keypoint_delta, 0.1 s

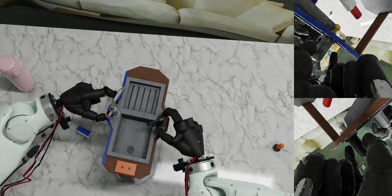R 44 856 237, -92 1 38, -38 0 -92, 33, tips 11 -127 190, 10 -167 187, -10 -138 116, 10 -132 107, 20 -121 92. L -106 855 276, 86 18 -47, 48 1 88, 40, tips -9 130 194, -5 180 199, -10 135 108, 3 134 100, 19 124 93. Camera 1122, 0 94 34, 100 0 0

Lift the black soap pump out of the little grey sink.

R495499502501502505497502497t500500500i500500500 L506501496499500497504500505t500500500i500500500
